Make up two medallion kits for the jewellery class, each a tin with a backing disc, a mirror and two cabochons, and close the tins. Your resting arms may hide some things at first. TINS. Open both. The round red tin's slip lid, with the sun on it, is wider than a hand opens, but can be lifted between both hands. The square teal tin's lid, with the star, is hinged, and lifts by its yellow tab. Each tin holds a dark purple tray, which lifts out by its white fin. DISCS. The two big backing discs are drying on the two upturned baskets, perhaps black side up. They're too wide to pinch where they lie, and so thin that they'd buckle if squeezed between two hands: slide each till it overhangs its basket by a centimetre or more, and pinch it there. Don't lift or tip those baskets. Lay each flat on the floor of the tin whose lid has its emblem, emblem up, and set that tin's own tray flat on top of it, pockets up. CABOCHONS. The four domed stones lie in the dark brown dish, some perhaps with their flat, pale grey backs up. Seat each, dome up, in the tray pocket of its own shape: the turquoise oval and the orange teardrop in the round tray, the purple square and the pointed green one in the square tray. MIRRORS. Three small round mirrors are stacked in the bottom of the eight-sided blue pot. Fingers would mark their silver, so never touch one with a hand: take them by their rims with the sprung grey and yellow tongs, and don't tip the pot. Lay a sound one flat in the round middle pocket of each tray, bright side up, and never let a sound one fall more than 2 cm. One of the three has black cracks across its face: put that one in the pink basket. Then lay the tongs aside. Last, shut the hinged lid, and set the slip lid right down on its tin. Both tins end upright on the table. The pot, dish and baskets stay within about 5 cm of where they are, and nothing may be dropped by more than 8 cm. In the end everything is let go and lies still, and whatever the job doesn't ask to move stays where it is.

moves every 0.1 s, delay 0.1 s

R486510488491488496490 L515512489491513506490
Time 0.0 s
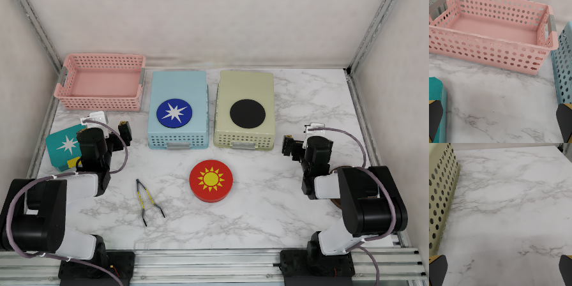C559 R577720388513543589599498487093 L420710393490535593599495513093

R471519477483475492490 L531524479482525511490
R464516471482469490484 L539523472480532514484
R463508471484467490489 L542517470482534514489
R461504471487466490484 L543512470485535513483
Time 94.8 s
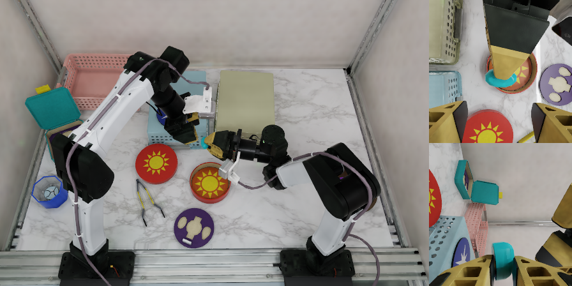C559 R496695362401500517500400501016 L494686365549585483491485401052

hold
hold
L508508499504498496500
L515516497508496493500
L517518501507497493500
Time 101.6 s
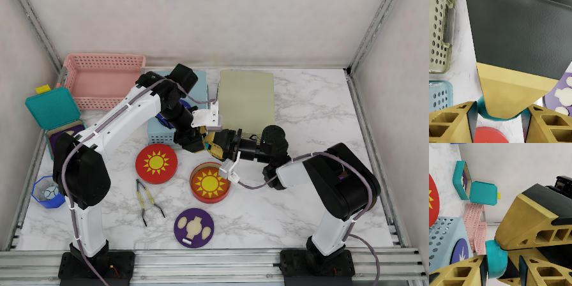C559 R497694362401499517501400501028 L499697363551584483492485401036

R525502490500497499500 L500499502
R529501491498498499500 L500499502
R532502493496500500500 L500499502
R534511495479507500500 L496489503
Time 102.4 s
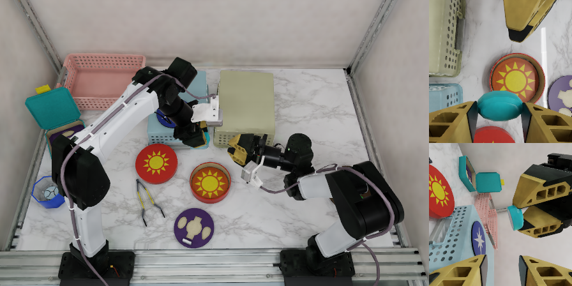C559 R514694359404501528506403524028 L499693364553584487491490401036

R538533499452524502500 L496533467510511501490
R537533498455524503500 L497533465511512500490
R536534497456523504500 L495533466512512499490
R534536496458522504500 L492536467512512499490
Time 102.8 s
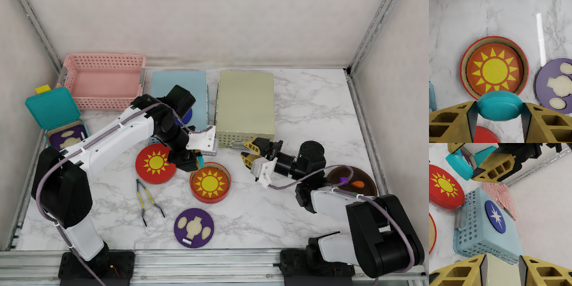C559 R523695358412509546519417552028 L495704349548587485481493402036

R534535496459522505500 L490538466512512499490
R533534494461523506500 L487540465511511499490
R533534493461523506500 L484541464511511499490
R533535492462523507500 L481543464509510500490
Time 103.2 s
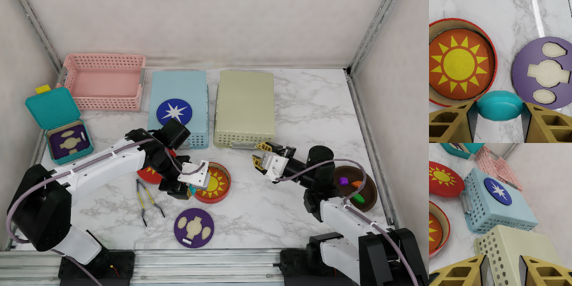C559 R532696358421517559537437568028 L489717334544588485470499405036

R534535492462524507500 L479545465506510501490
R535534490462525509500 L486534477503507502490
R535532489463526510500 L492522489501504502490
R536530489464528511500 L500509499
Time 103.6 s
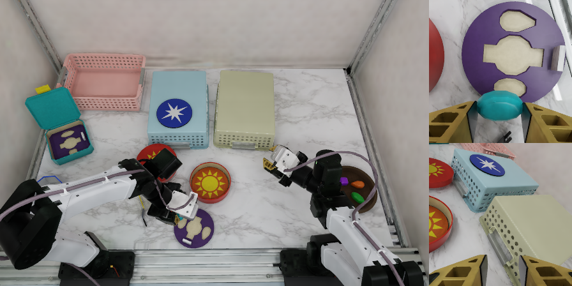C559 R541700358434528569558461571028 L482729322540590483462500408036

R536527490464529512500 L500506500
R537523491466530512500 L499507498
R538517492469531512500 L498507497
R538513492472532513500 L498507497
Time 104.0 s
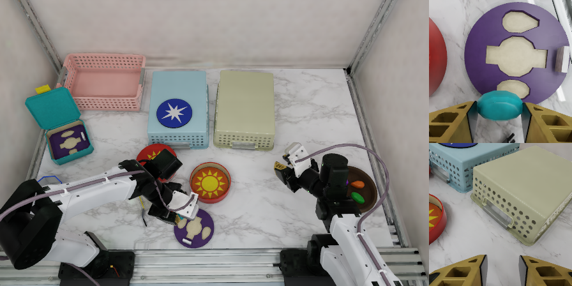C559 R551705358450542576580488559028 L482730323541590485462502408036

R538513491473532513500 L498507497
R538512492474533513500 L498507497
R538510492476533513500 L498505498
R538510492477533513500 L499504499
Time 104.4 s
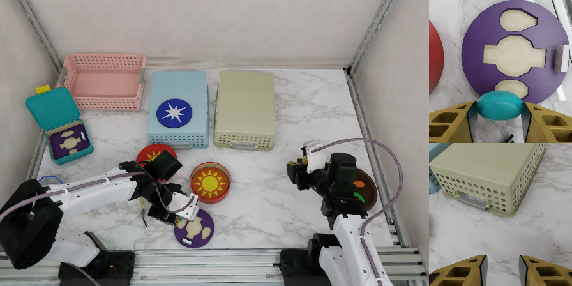C559 R562706359468553578594510532028 L482731322540590484461502408036

R538511491478534513500 L499503500
R538511490479534513500 L499502499
R537513489479535513500 L499502499
R538513488480536513500
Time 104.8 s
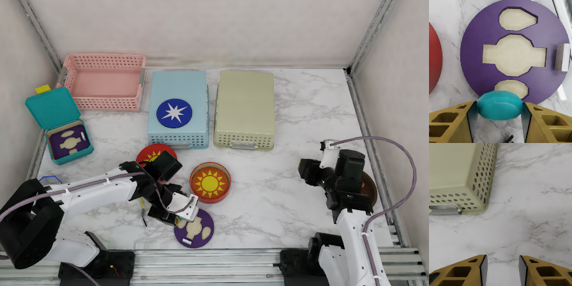C559 R574707359485562577597526498028 L482731322540590484460502408036

R538512488480536512500
R538511487481536512500
R538511486482536511500
R537511485483537510500
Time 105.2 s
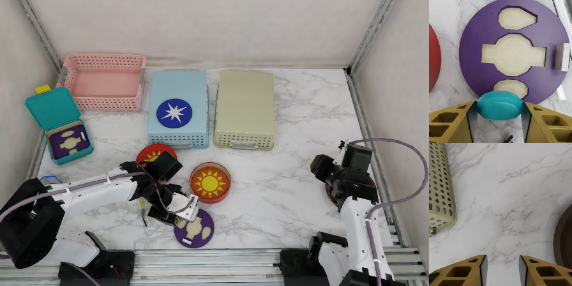C559 R585710359501573568585535461028 L482731322540590484460501408036

R537511484483537510500
R537510484484537509500
R537510483484538508500
R536510482485538507500
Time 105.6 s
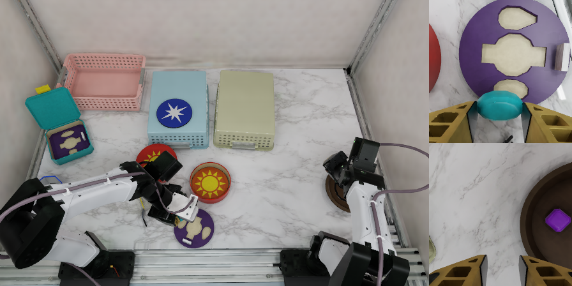C559 R597713359515582555561536430028 L482731322540590484460501408036

R535510481485538506500
R536510480486538505500
R535510479486538505500
R535510479486537504500
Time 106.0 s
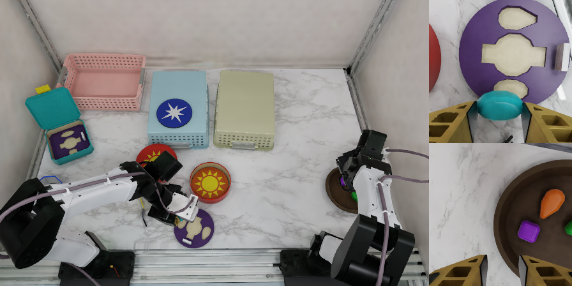C559 R608716357526588540529532410028 L482731322540590484460501408036

R534509480486537504500
R529512481486530502500
R526515481486524502500
R515515480487515501500
